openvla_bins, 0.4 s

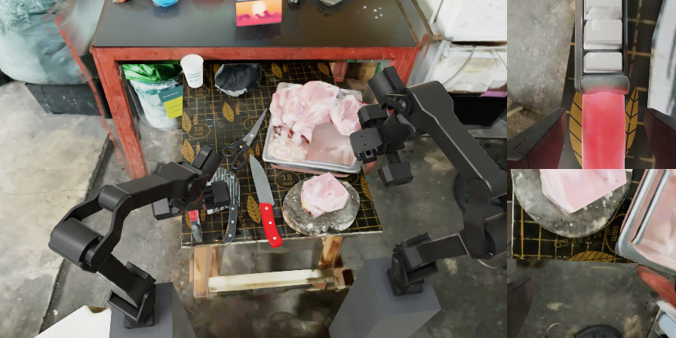R 276 -26 926, -9 39 91, -22 -90 37, 85. L -158 95 1044, -10 26 96, 97 -19 15, 46. Camera 941, 0 -60 -80

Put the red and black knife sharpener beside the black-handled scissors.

128 128 128 128 128 128 252 128 129 128 129 129 128 53
